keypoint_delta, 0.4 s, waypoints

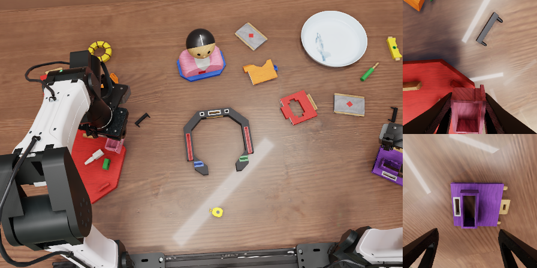R 464 775 197, 1 100 0, 44 -1 90, 68. L -220 779 276, 11 99 -1, 97 -11 -22, 34. Camera 850, -2 94 33, 100 2 0

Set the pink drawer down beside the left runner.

R500500500498500496502500504 L552508507469504515533497493
